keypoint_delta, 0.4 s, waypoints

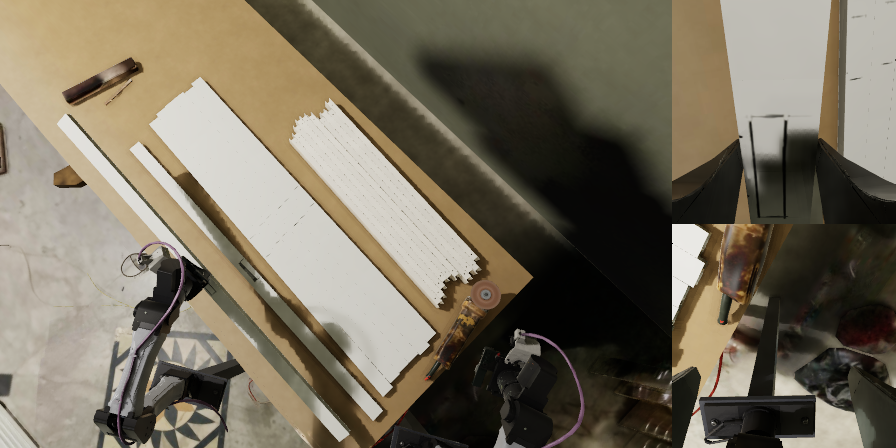R 388 1152 -115, 12 90 42, 96 0 -27, 87. L -393 1253 134, -2 84 55, 75 -35 56, 41. Camera 1456, -1 97 22, 100 1 0

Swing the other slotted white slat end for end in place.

R500500500500500500500500500 L531605519441551400503510442
